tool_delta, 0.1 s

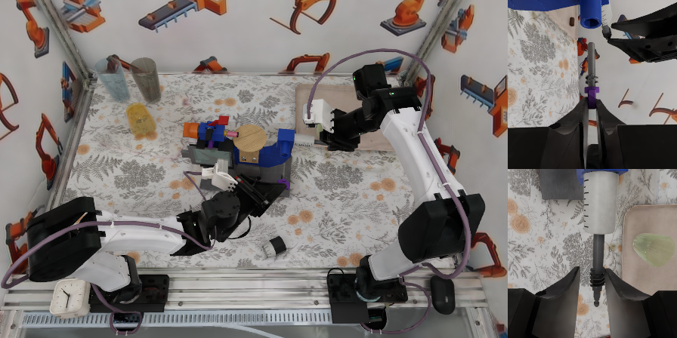R 209 734 494, -50 83 23, 9 -21 97, 26. L 74 751 375, 61 15 78, 26 -97 -2, 8. Camera 954, 2 87 49, 100 -2 0

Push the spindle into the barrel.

R500504473499507495499 L500500500500500500492
